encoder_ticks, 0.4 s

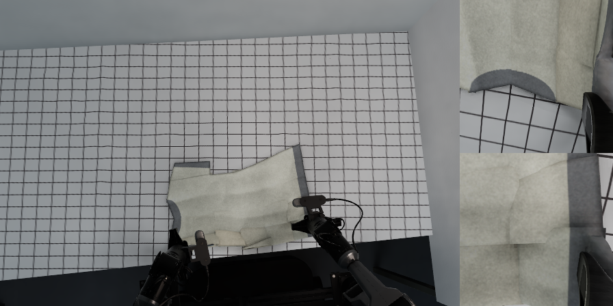R joints 33 81 -41 -5 45 33, 216 -184 79, 15 -1 -99, 5 -100 2, 12. L joints -32 60 -38 -3 64 53, 148 210 140, 11 -9 -99, -98 -17 -10, 12. Camera 240 65 1461, 14 0 -99, -4 -100 0
2424,2967,1586,1989,2560,2424,12,1688,2734,1611,2012,2779,2655,12

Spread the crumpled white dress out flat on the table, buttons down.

2498,2974,1741,1825,2340,2647,0,1751,2846,1639,1930,2784,2752,0
